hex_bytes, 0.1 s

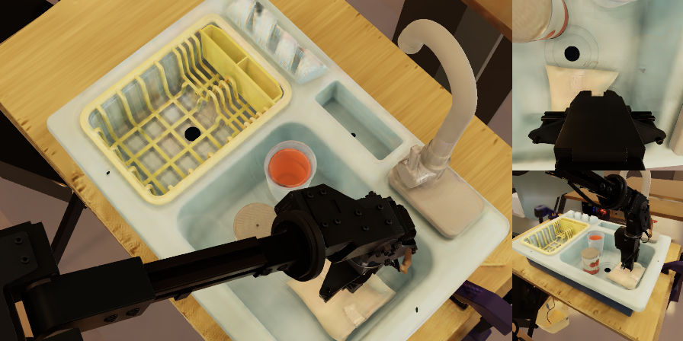R 100 685 171, 5 100 3, 75 -6 66, 14. Camera 733, 0 93 37, 100 0 0

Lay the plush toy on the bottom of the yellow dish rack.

8018187FF7E57F17FAFF6
